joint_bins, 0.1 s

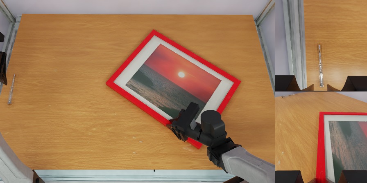R joints 23 75 13 30 -27 -16, 242 -130 26, 51 72 -47, 81 -58 1, 20. L joints 26 129 117 -71 4 26, 383 500 83, 14 -2 -99, -1 -100 1, 27. Camera 18 5 843, 40 -1 -92, 0 -100 2

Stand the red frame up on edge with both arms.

128 129 128 131 127 126 36 128 128 128 128 128 128 95
